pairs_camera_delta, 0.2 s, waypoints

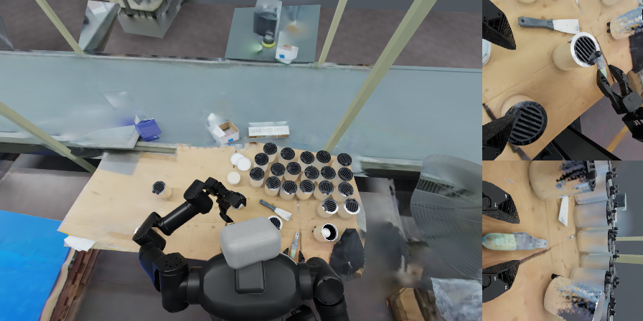R 276 473 1242, 26 -63 74, 96 24 -13, 56. L -7 274 1199, 45 66 60, -62 72 -33, 92. Camera 1345, -2 -43 -90

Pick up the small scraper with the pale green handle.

R: position x=+1 y=+2 z=+4 grip=-1 | L: position x=+0 y=+0 z=+0
